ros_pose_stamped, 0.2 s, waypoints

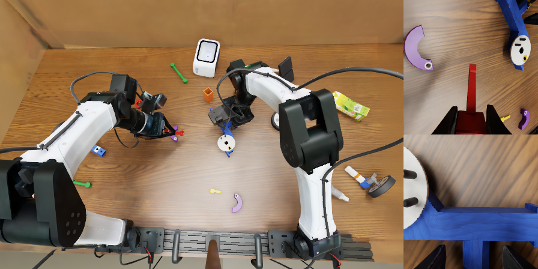R 389 -55 21, -12 22 -97, 86 50 1, 47. L 309 146 121, 10 -54 -83, -15 -84 52, 21. Camera 42 6 748, 38 5 -92, 2 -100 -5
right_pose: {position: {x: 0.3893, y: -0.0549, z: 0.0215}, orientation: {x: -0.494, y: -0.860, z: -0.066, w: 0.110}}
right_gripper: {position: 0.0467}
left_pose: {position: {x: 0.3086, y: 0.1462, z: 0.1205}, orientation: {x: 0.956, y: -0.057, z: 0.071, w: 0.279}}
left_gripper: {position: 0.0206}

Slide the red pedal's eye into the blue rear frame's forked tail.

right_gripper: {position: 0.0036}
left_pose: {position: {x: 0.3085, y: 0.1462, z: 0.1203}, orientation: {x: 0.956, y: -0.057, z: 0.071, w: 0.279}}
left_gripper: {position: 0.0010}
